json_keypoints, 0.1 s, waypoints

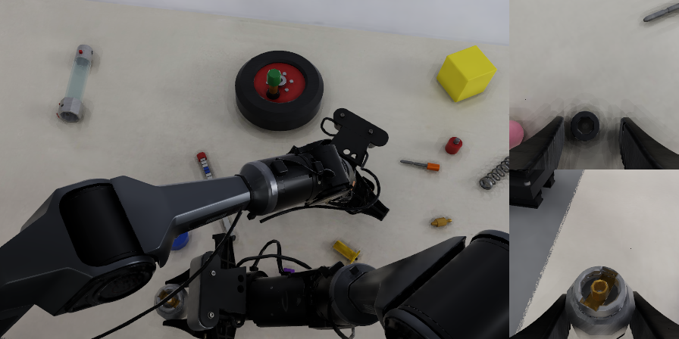R 166 65 52, -7 86 -51, 99 13 9, 44. L 392 -150 16, 43 -26 -86, -52 -85 0, 41. Camera 10 -61 722, 48 7 -87, 14 -99 0
{"right": {"points": [173.5, -38.2, 113.5, 134.0, 60.4, 49.1, 197.2, 68.8, 55.0]}, "left": {"points": [340.5, -119.0, 119.6, 375.9, -176.5, 15.8, 408.0, -124.1, 15.9]}}

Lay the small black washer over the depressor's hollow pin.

{"right": {"points": [172.9, -39.2, 113.0, 155.8, 63.1, 51.9, 175.6, 65.5, 53.7]}, "left": {"points": [346.3, -117.5, 110.0, 382.0, -177.1, 7.3, 413.7, -123.5, 6.1]}}
